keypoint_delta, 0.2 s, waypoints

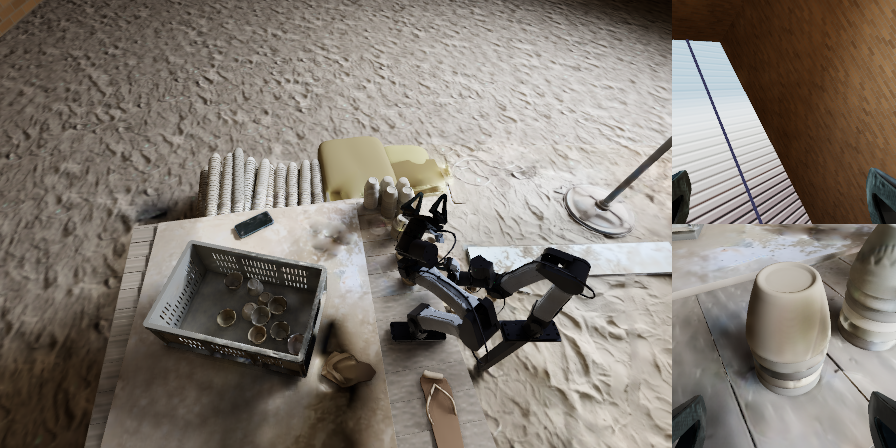R 405 1193 629, -87 40 29, 32 1 95, 89. L 306 789 685, 47 -42 77, -46 63 62, 97. Camera 1255, 2 81 59, 100 -2 0

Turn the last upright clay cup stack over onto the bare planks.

done
